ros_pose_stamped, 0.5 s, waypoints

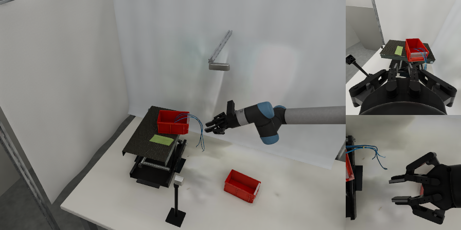R 843 20 369, 84 13 -53, 19 -98 6, 32. Camera 628 969 1218, 31 -72 -63, -92 -39 -1
pose: {position: {x: 0.8430, y: 0.0201, z: 0.3687}, orientation: {x: -0.869, y: -0.099, z: -0.485, w: 0.021}}
gripper: {position: 0.0319}

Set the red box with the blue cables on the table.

pose: {position: {x: 0.9437, y: -0.0007, z: 0.3719}, orientation: {x: -0.863, y: -0.146, z: -0.483, w: 0.042}}
gripper: {position: 0.0321}
